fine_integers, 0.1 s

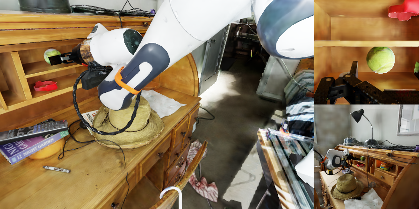R 880 -16 273, 93 -24 -29, 25 97 1, 84. Camera 385 461 439, 24 -84 -48, -95 -31 6
88049,-1550,27279,2475,18528,-1679,8360

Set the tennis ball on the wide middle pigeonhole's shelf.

83459,-791,27801,2474,19684,-1777,8333
